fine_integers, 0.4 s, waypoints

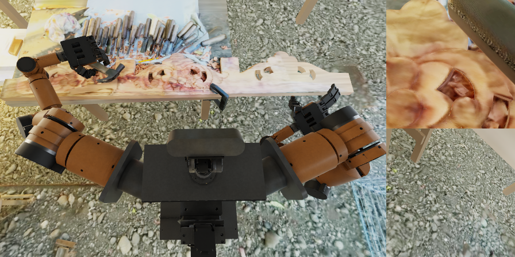R 336 -557 34, 79 -1 -61, 2 100 0, 150, tips -94 -46 167, -184 -207 116, -160 -231 111, -37 -91 43, -19 -109 35. L 531 525 65, 11 7 -99, 86 -51 5, 33, tips -94 75 148, -104 124 147, -68 126 146, -37 90 43, -18 109 36. Camera -152 24 1037, 32 0 -95, -1 -100 -1
33590,-55705,3385,210,22302,-70,15000,-9410,-4556,16711,-18380,-20674,11581,-16023,-23071,11141,-3726,-9054,4304,-1899,-10909,3510,53103,52451,6479,-27160,-15418,-2028,3287,-9433,7464,14837,-10362,12366,14671,-6761,12634,14554,-3691,9048,4269,-1802,10893,3579

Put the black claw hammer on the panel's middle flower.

33590,-55706,3385,210,22302,-71,15000,-9404,-4556,16711,-18359,-20659,11607,-15997,-23051,11175,-3758,-9074,4247,-1923,-10921,3461,53610,52329,6897,-27164,-15427,-2001,3098,-9449,7463,14839,-10317,12293,14620,-6761,12643,14577,-3718,9063,4217,-1801,10890,3574
